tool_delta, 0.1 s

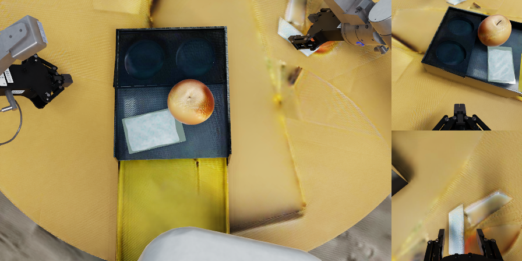R 208 1002 475, -40 84 36, 66 -1 75, 51. L -217 907 336, 66 71 25, 36 0 -93, 0. Camera 1046, 0 96 26, 100 0 0

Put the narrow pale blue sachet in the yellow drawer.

R492495522501500499499
